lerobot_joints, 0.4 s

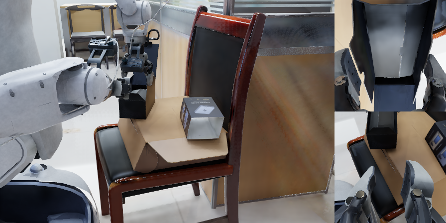R joints -97 -66 54 -111 -73 -34 25, 291 93 272, 26 91 -31, 96 -27 0, 35. L joints -15 -42 65 -103 50 -29 -18, 330 330 206, 0 -4 -100, -98 20 0, 87. Camera 369 -723 532, 6 92 -38, 100 -7 -1
{"right_j1.pos": -96.7, "right_j2.pos": -65.7, "right_j3.pos": 54.2, "right_j4.pos": -111.4, "right_j5.pos": -73.1, "right_j6.pos": -33.8, "right_j7.pos": 25.1, "right_grip.pos": 27, "left_j1.pos": -15.1, "left_j2.pos": -41.9, "left_j3.pos": 64.7, "left_j4.pos": -103.1, "left_j5.pos": 49.9, "left_j6.pos": -28.6, "left_j7.pos": -17.7, "left_grip.pos": 69}

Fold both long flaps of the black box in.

{"right_j1.pos": -94.2, "right_j2.pos": -69.7, "right_j3.pos": 50.9, "right_j4.pos": -109.4, "right_j5.pos": -74.3, "right_j6.pos": -32.9, "right_j7.pos": 29.7, "right_grip.pos": 12, "left_j1.pos": -14.6, "left_j2.pos": -41.3, "left_j3.pos": 65.1, "left_j4.pos": -103.9, "left_j5.pos": 50.8, "left_j6.pos": -26.8, "left_j7.pos": -18.1, "left_grip.pos": 35}
